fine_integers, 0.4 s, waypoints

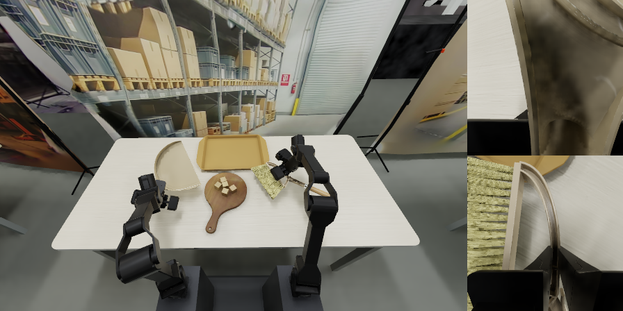R 475 -240 82, 33 15 -93, 50 -87 3, 4. L 328 373 68, 48 29 -83, -1 -94 -34, 10. Camera -99 7 836, 68 1 -74, 0 -100 -2
47526,-24045,8203,-29267,-7886,-5543,361,32758,37318,6780,-27185,1413,-6906,950

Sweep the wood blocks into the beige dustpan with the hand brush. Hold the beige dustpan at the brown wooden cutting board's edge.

46999,-21761,8044,-29739,-7049,-5728,0,31263,37335,5838,-27238,3440,-7316,0
